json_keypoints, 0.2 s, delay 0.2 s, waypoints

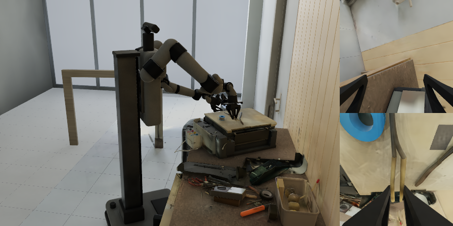R 524 -110 200, 4 -24 -97, 100 7 2, 19. L 674 266 138, 91 -5 -42, 35 -45 82, 88. Base. Camera -485 -1721 906, 33 88 -34, 94 -35 0
{"right": {"points": [519.1, -81.2, 316.4, 504.1, -111.8, 199.7, 543.1, -109.2, 200.5]}, "left": {"points": [565.5, 272.5, 188.3, 693.2, 241.6, 182.7, 655.6, 290.3, 94.1]}, "base": [0.0, 0.0, 0.000]}

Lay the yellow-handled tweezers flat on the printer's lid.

{"right": {"points": [525.2, -63.1, 292.5, 520.5, -92.1, 175.7, 540.5, -91.4, 176.5]}, "left": {"points": [565.9, 273.0, 188.0, 693.7, 242.0, 182.3, 655.8, 290.7, 93.4]}, "base": [0.0, 0.0, 0.002]}
